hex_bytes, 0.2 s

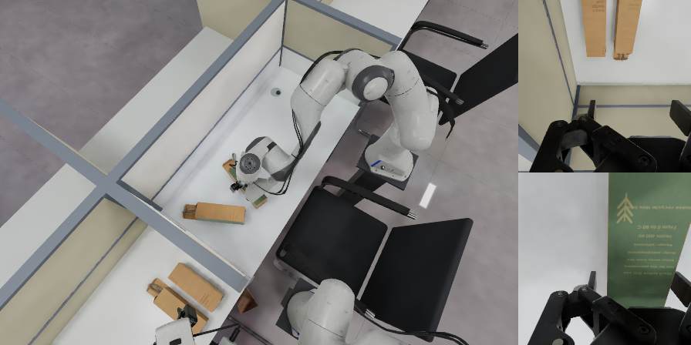R -65 1132 388, -10 98 14, -78 1 -62, 87. L -229 769 -124, -40 88 25, -55 -2 -84, 88. Camera 1166, 0 93 36, 100 0 0

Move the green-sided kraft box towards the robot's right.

8067FE7FF800800800079800800800800800800000
